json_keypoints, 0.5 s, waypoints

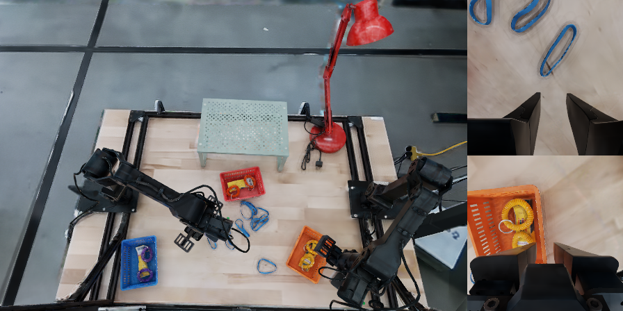R -215 -278 89, 12 15 -98, -56 -80 -19, 19. L -118 145 85, 4 -1 -100, -82 57 -4, 24. Camera -300 40 1019, 43 0 -90, 2 -100 1
{"right": {"points": [-229.8, -295.6, 207.0, -204.0, -262.1, 93.0, -226.0, -293.4, 85.5]}, "left": {"points": [-123.4, 145.6, 205.2, -136.1, 157.0, 84.4, -100.2, 132.1, 86.2]}}

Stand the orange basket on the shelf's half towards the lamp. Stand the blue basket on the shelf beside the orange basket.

{"right": {"points": [-231.3, -300.8, 207.1, -206.9, -263.6, 93.9, -226.5, -297.1, 85.7]}, "left": {"points": [-203.8, 238.5, 208.2, -212.3, 280.0, 93.9, -199.5, 239.1, 86.3]}}
